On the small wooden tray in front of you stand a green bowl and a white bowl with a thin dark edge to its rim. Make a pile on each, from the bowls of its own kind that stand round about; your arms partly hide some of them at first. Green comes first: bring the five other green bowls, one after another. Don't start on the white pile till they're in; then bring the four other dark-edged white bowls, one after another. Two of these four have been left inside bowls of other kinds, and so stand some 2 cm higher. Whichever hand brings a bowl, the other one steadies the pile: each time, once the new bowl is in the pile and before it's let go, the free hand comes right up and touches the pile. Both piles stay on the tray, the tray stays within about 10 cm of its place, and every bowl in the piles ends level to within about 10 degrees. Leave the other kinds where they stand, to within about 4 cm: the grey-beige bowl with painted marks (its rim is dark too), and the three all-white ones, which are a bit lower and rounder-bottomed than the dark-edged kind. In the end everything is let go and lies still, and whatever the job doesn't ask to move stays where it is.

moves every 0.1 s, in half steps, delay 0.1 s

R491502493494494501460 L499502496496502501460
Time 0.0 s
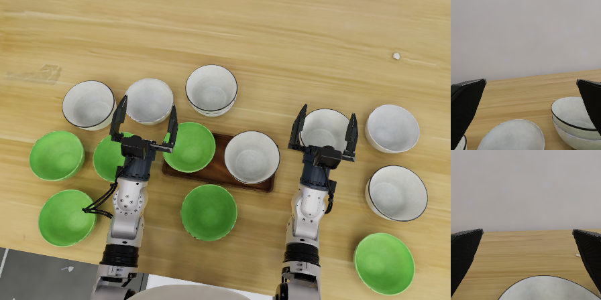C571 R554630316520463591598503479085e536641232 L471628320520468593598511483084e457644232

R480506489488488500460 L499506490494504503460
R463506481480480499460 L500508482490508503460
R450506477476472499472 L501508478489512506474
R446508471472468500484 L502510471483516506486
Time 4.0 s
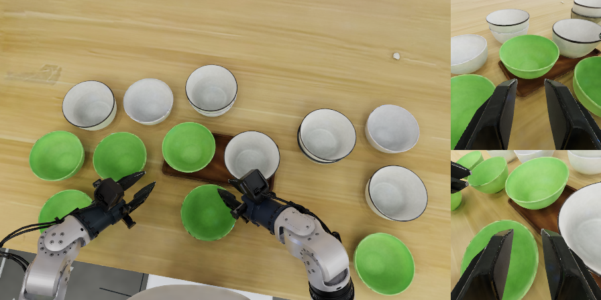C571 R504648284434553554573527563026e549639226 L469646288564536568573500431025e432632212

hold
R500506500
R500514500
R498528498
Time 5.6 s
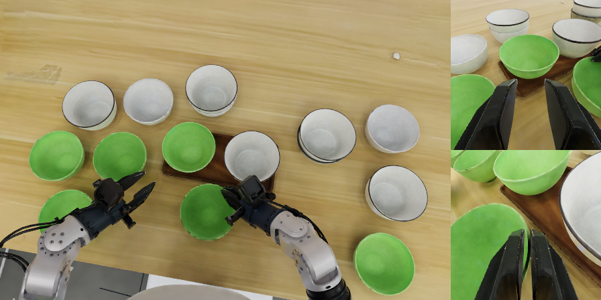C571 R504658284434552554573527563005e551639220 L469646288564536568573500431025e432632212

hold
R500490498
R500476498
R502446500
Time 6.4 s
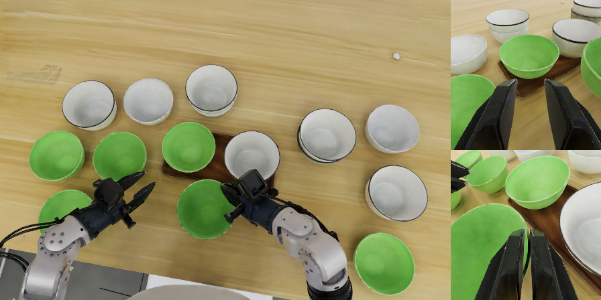C571 R504648284435554554574526563005e549639226 L469646288564536568573500431025e432632212

R496488503
R497488505
R497488505
R497490505
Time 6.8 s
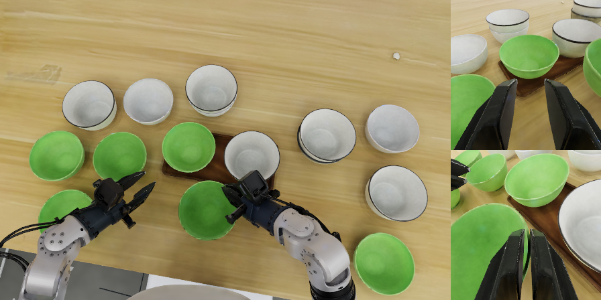C571 R504648284435554554574526562005e550639226 L469646288564536568573500431025e432632212

R498494502
hold
hold
hold
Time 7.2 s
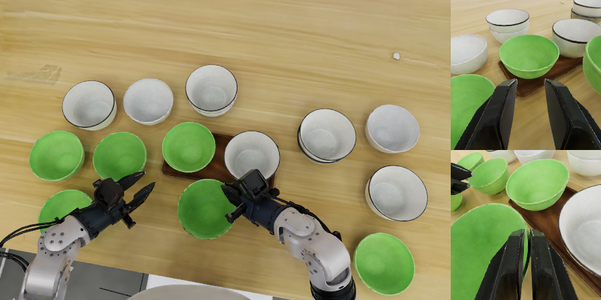C571 R504647284434553554573526563005e550638227 L469646288564536568573500431025e432632212

hold
R493490519498498500496
R487482538498494500496
R480478557498492500496
R479482564496490501496
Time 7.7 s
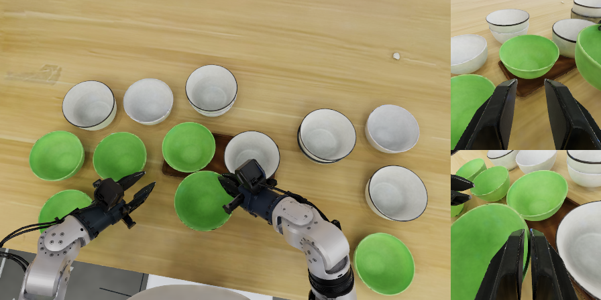C571 R503644289433552553571526565005e549637232 L469646288564536568573500431025e432632212

R475484566496490501496
R474488572498492500496
R474496574498492500496e496450561
R474498576498490500496e492446560
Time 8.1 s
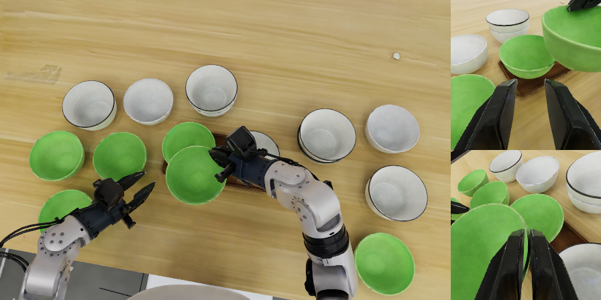C571 R498640301429551548567527569005e548630245 L469646288564536568573500431025e432632212

R479508569498492500496
R480518559498492500496
R489522552
R495514535
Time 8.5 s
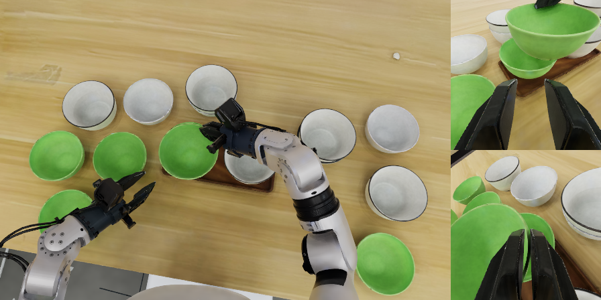C571 R493641312426551543562529572005e545623253 L469646288564536568573500431025e432632212

R495514523502498500496
R496516517
R496514517
R496510515506498497496
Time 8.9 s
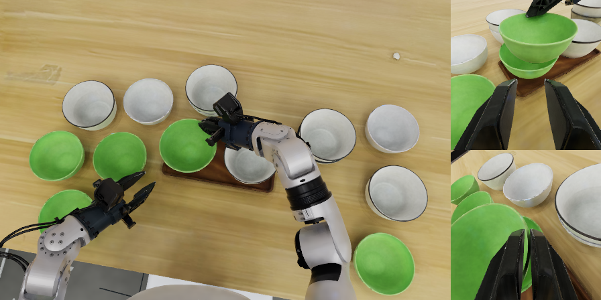C571 R493645316425551542562530573005e543621255 L469646288564536568573500431025e432632212

R496506515506498497496
R496506513
R496506513504498497496
R496506513
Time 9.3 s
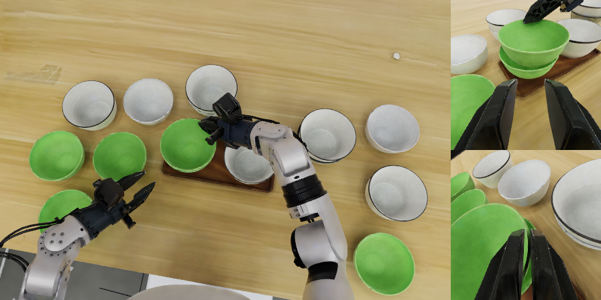C571 R492648317425551542562530573005e541621256 L469646288564536568573500431025e432632212

R497500510
R499496506
R497492505
R497492505
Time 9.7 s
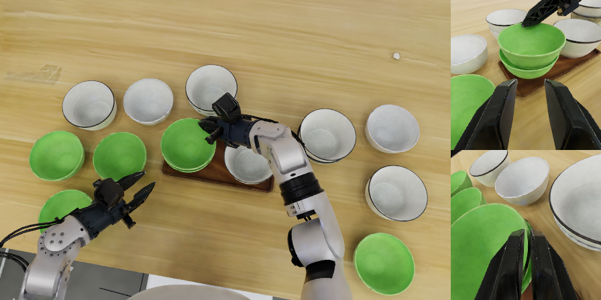C571 R492650318425551542561530573005e540620256 L469646288564536568573500431025e432632212

R497492505
R497490505
R498492502
R498496500
hold
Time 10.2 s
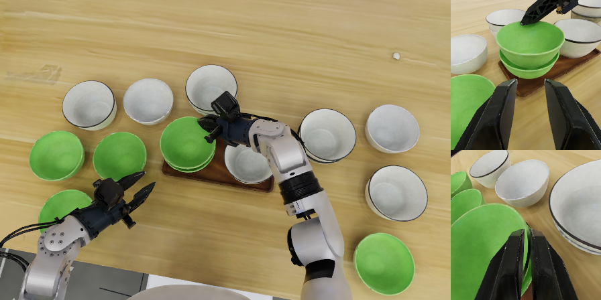C571 R492649319425551542561528574005e540620257 L469646288564536568573500431025e432632212

hold
hold
hold
R494502499500498498496 L503506504498500500500
R490504497 L505512507496500503500
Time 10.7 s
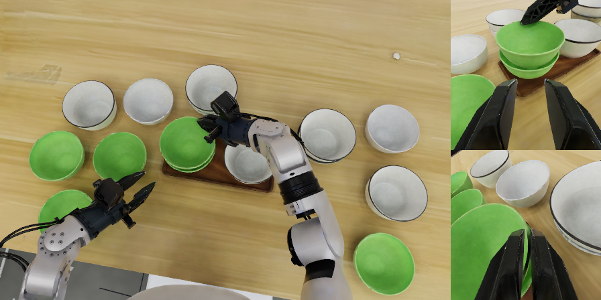C571 R492648319425551542561528574005e540620257 L469646288564536568573500431025e432632212

R488508498 L510526515493500505500
R492514497497500496496 L510538517491500507500
R496516499 L513544518489500510500
R500518500 L513542518489498510500
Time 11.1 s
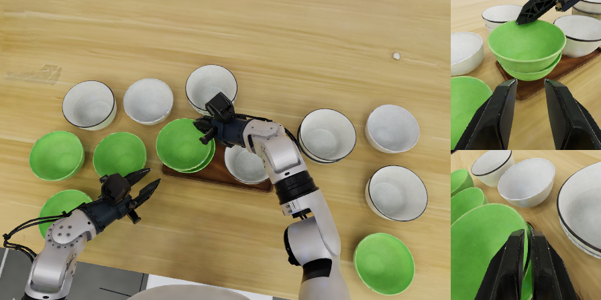C571 R490649318426553541561527575005e539620257 L472649290564538566572499431025e432633216

R500514500 L510532513491498507500
R500512500 L508528511493498505500
R500512498 L510524511493500505500
R500512498 L510520511495500505500
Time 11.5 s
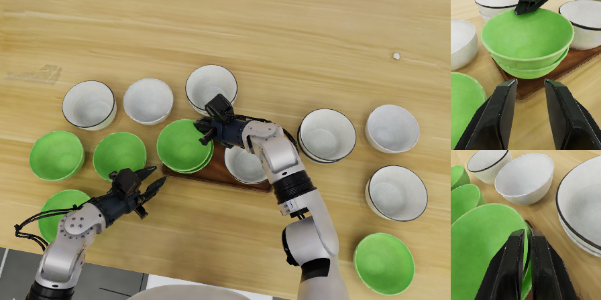C571 R490651319426553541561527575005e538620257 L473653293562544565572499431025e433635220

R500510498 L510516511493500505500
R499512496 L508514511493498505500
R499512496 L505510509495500505500
R499510496 L505508507
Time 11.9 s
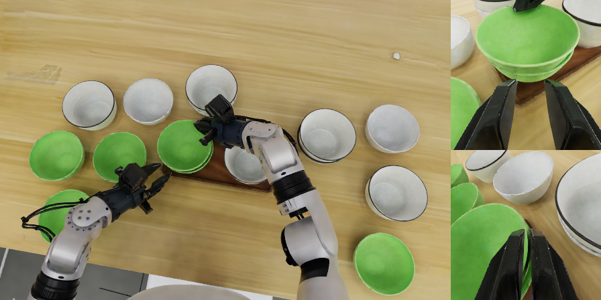C571 R490652319426553542561526575005e538620257 L475655295562547563572499431025e433636223

R499510496 L507504509
R499508496 L507504509
R499508496 L507504507
R499506496 L507502505
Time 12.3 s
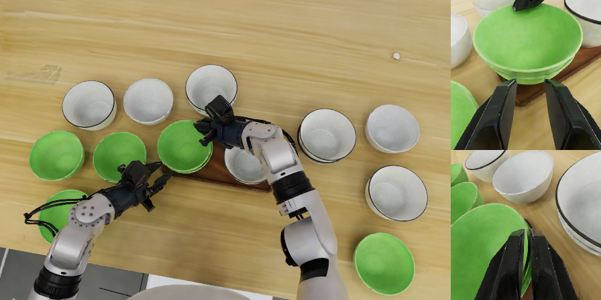C571 R490653319426553542561526575005e538620257 L476656296561549562572499431025e434636225

R500504498 L505500505
L505498503
L505498503
L505498503
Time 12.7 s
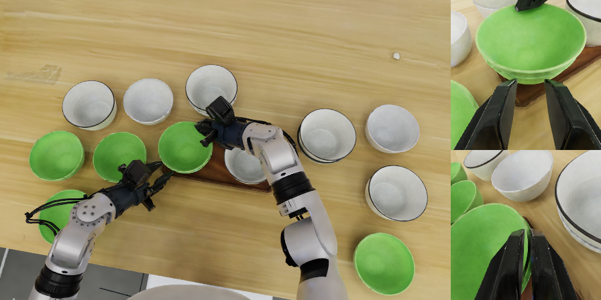C571 R490653318426553541561527574005e538620257 L476657296560549563573499431025e434636225

L505498503
L505498503
L504496501
L504496501
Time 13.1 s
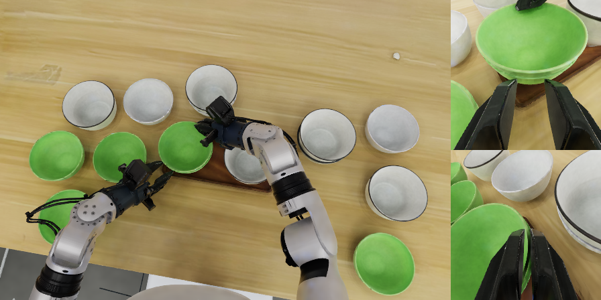C571 R490653318426553541561527574005e538620257 L476657296560550563573499431025e434636225

L504496501
L502498502
hold
hold
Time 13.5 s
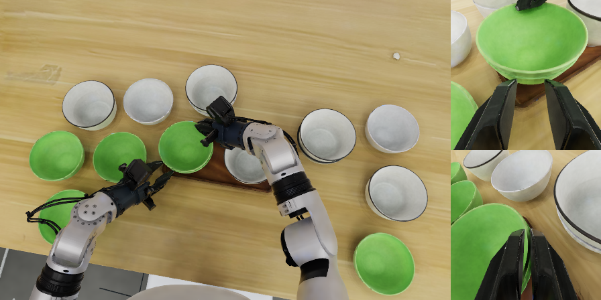C571 R490653319426553542561527574005e538620257 L476657296560550563573499431025e434636226

hold
R498500498500500502520
R498500498500500502520
R498500500500500500514
L496504499
R504502501 L498504498
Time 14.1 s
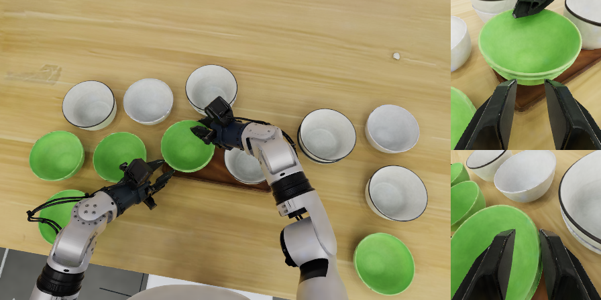C571 R489653318426553541560527575023e538620257 L476656297561548563572499431025e434636226

L498504498
L498504498
R504482497 L481494482
R503464495502502500500 L465486468498498500500
R504460487504506501500 L444476463497496496500
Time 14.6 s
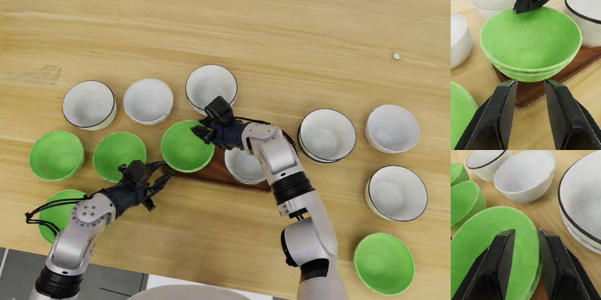C571 R489652318426553541561527575023e538621256 L475656295561549563572499431025e433636224

R505468481506508501500 L433466471497494494500
R507474479506508501500 L434466479499492494500
R508482473510510499500 L431474485497492494500
R511490466514514498500 L423482486495490493500
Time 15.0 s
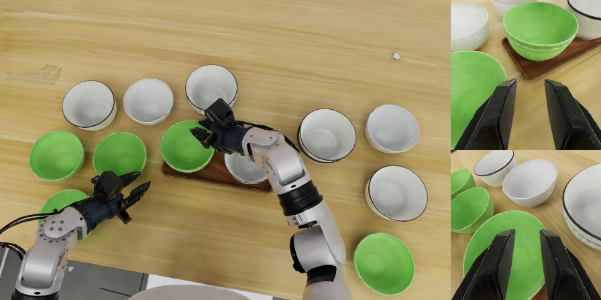C571 R490647314428552545563524573023e542624253 L464652289560549563575495434025e430631216

R515494460516518498500 L412488488493488493500
R514490458520518499500 L409490486493486493500
R518492453520520499500 L409490486493486493500
R518492453522520497500 L407492487491486493500
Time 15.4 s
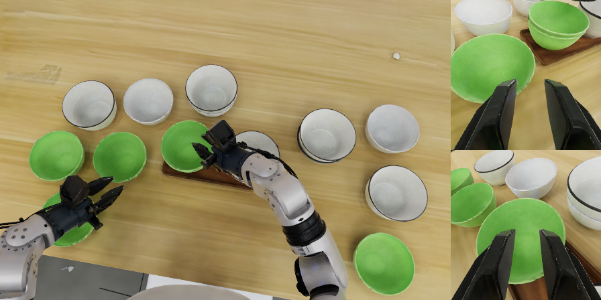C571 R492648306433548556570518569023e544632244 L451650286558549565578488439025e427628212

R514492468516514498500 L430494492493490495500
R514496468516514496500 L430494490495490495500
R517502459516516496500 L423494486493488493500
R516504453518518496500 L413494484491486493500
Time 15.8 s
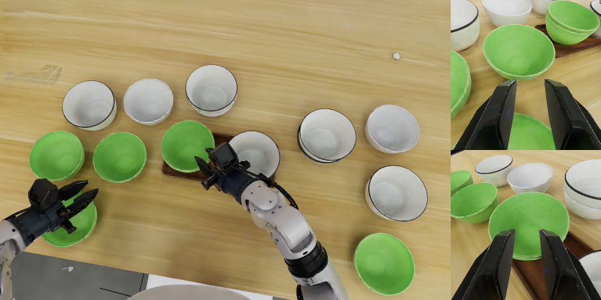C571 R493646300437544564575513565023e545637236 L441649285557549566580483443025e425625211

R511498464516514498500 L430494488493488495500
R508498471514512498500 L438494488495490497500
R509500475512510496500 L446496489495492497500
R509502475510510497500 L448496491495492497500
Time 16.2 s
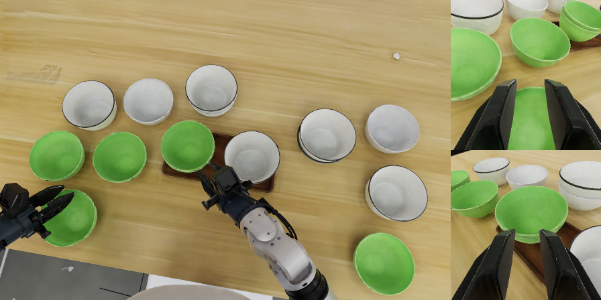C571 R495647292444538574581506558023e546640224 L429649283555550567583477448025e423622212

R507502479508508497500 L454496492498492498500
R505504481508506499500 L463494493498494498500
R504504483506504499500 L467494494
R504504485504504497500 L471494496498494500500
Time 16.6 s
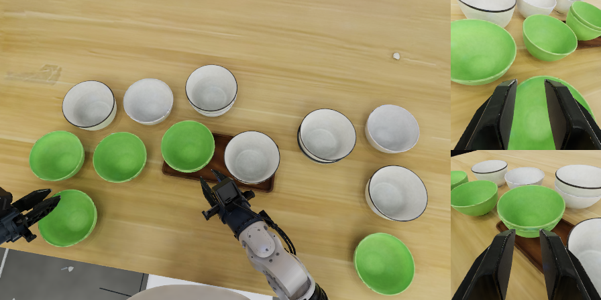C571 R496647289447535578583503555023e547641219 L423649281555550567583474451025e422621212

R504504485504506497500 L471494496498494500500
R504506485504506497500 L471494496
R504506483 L471496496
R502504488 L477494497
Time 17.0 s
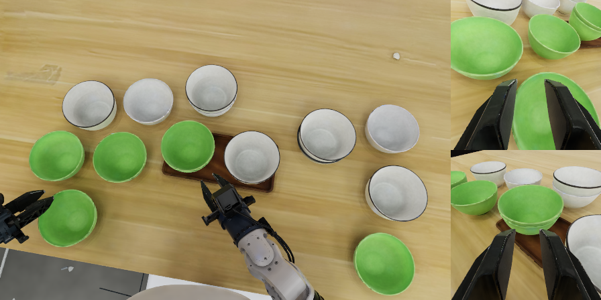C571 R497647288450533580585501553023e547641216 L420649281554550567584472453025e421620213

R501506492 L484496498
R501506496 L488494500
R501508496 L488494500
R503508494 L490496499
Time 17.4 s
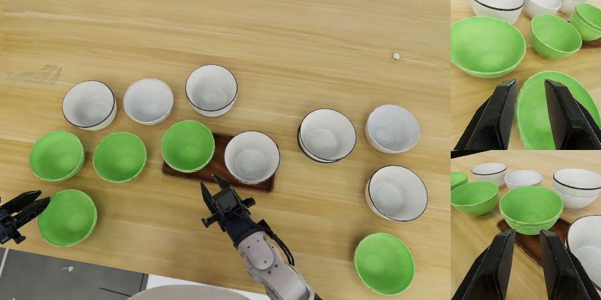C571 R497646287450532580585500553023e547641216 L419649281554550567584472453025e421620214

R503510494 L490496499
R501506496 L492496499
L494498499
L496500499
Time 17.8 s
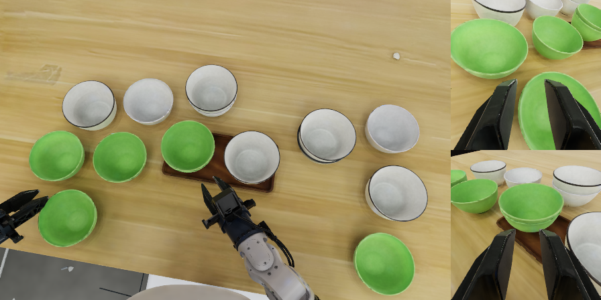C571 R497647286450533580585500553023e547641215 L418648281553550568584474453025e421619214

hold
hold
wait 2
L500506500
L502514498
